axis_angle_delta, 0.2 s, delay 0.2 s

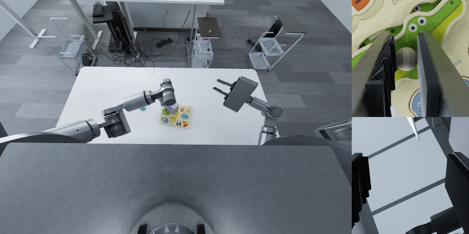R 472 -237 289, 60 79 -11, -39 17 -90, 41. L 431 45 45, 1 1 -100, -73 -68 -1, 11. Base. Head 0 68. Camera 63 0 794, 39 -2 -92, 1 -100 2

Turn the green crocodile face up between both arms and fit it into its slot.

right position: 0.0 0.0 0.0; rotation: -0.39 -0.91 -0.11 0.1; gripper: 4.0
left position: -0.4 -0.5 -1.7; rotation: -0.23 0.34 -0.91 0.6; gripper: 0.9
head: 0.0 -0.1
